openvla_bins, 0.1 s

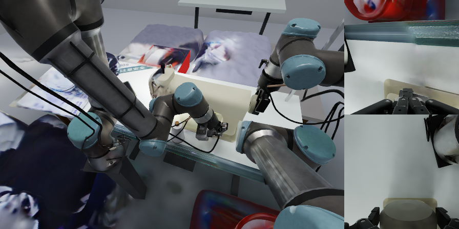R 344 -36 651, 3 60 80, -36 75 -56, 87. L 202 84 697, 51 48 71, -82 4 56, 0. Camera 664, -5 -62 -78

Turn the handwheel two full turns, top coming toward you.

128 128 127 103 121 135 255 128 128 128 128 128 128 1
